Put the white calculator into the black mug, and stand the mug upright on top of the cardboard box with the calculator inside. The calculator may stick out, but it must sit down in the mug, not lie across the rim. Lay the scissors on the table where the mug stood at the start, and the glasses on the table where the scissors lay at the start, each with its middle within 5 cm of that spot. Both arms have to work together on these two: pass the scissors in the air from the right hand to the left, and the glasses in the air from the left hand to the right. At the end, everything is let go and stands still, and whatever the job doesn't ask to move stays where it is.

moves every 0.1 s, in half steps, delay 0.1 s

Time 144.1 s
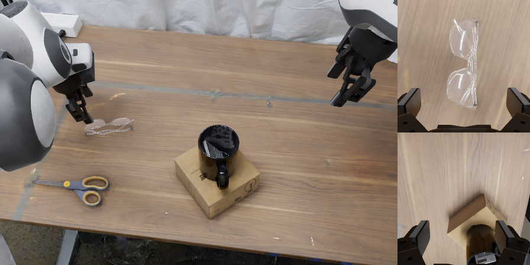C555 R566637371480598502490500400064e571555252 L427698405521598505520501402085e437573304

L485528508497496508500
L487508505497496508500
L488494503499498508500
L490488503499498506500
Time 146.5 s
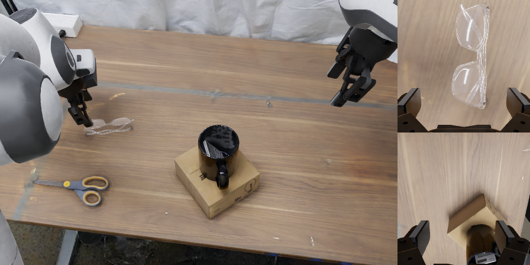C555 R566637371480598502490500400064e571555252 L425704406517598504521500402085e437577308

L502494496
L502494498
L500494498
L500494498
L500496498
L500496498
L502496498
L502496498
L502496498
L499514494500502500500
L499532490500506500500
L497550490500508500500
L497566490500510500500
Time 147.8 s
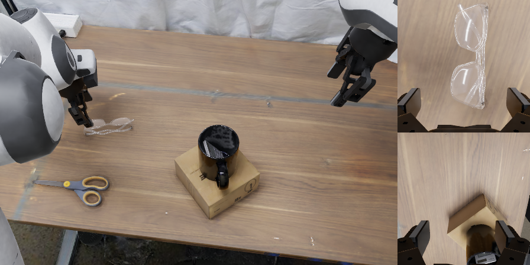C555 R566637371480598502490500400064e571555252 L425704406517599503521499402085e437577308

L497572494502510500500
L496568500504510500500
L496558504506508499500
L499546508508506499500
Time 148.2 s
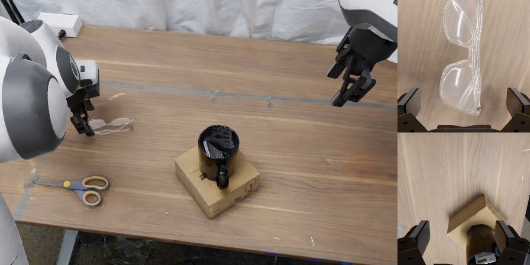C555 R566637371480598502490500400064e571555252 L425712404516599500519497402085e437580311

L501532510508506499500
L501520512508506497500
L501514510508506497500
L501512510508504497500
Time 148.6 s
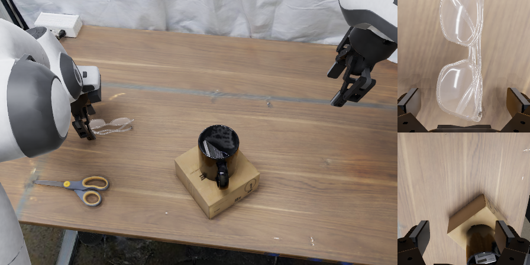C555 R566637371480598502490500400064e571555252 L425715404516599500518497402085e436582313

L501512510508504497500
L501512510506504497500
L501512510506504497500
L501512510506504497500
L501512510506504497500
L501512510506504497500
L501512508506504497500
L499510506504502498500
L498506504
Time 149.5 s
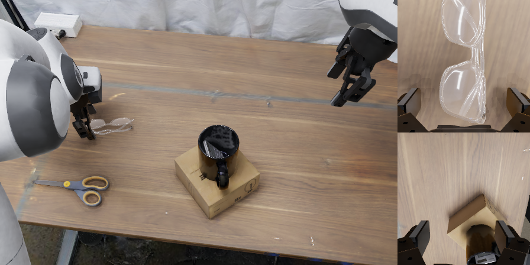C555 R566637371480598502490500400064e571555252 L425717404516599502517499401085e436582313

L500502504
L502500504
L502500504
L502500504
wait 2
L500500502502500498460
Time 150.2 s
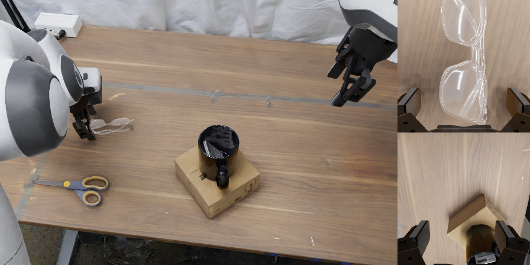C555 R566637371480598502490500400064e571555252 L425717405516599502516499401085e436583313

L500500502502500498460
L500500502502500498460
L502500502502500498460
L502500502500498498460
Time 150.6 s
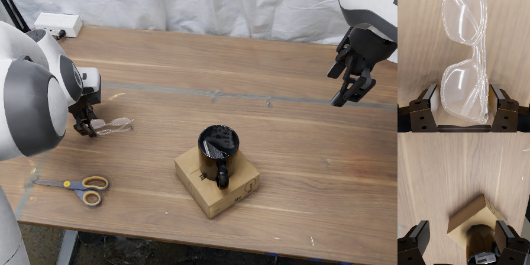C555 R566637371480598502490500400064e571555252 L424717405516599502516500401047e435583313

L502502500500498498460
L502502500500498498460
L502502500500498498460
hold
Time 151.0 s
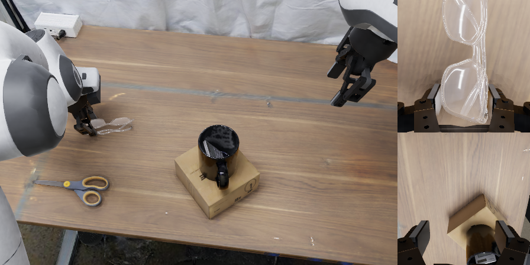C555 R566637371480598502490500400064e571555252 L424717405517599503516500401043e435583313

hold
hold
hold
L506484499
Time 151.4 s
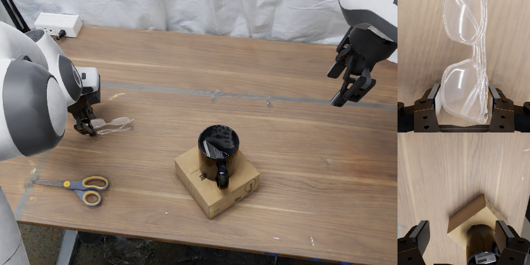C555 R566637371480598502490500400064e571555252 L424717405517598503517500401043e435583313

L508466497
L514434497
L517404492
L534366482500504500490
